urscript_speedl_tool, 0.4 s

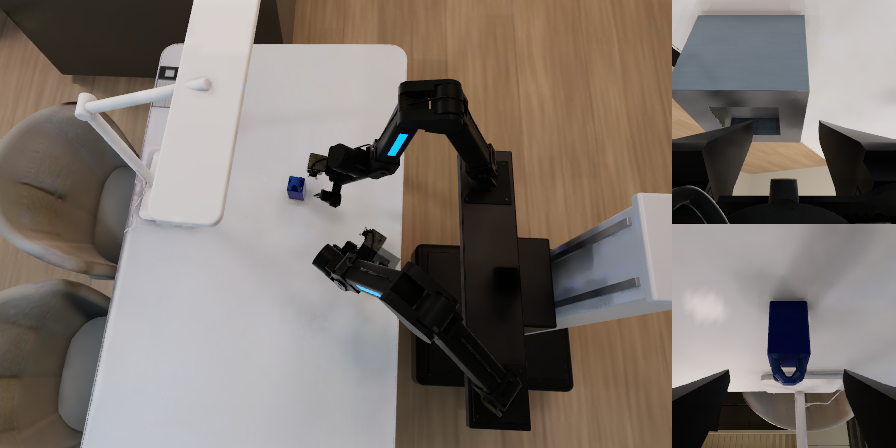R -42 1213 489, -63 77 11, -16 0 -99, 79. L 88 1237 281, 33 82 46, -83 2 56, 52. Camera 1322, 0 96 29, 100 0 0

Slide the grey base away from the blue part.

speedl(in_tool([0.000, 0.000, 0.000, 0.00, 0.00, 0.00]), a=5) # right
rq_move(16) # right
speedl(in_tool([0.013, -0.003, 0.018, 0.01, 0.00, 0.00]), a=5) # left
rq_move(101) # left
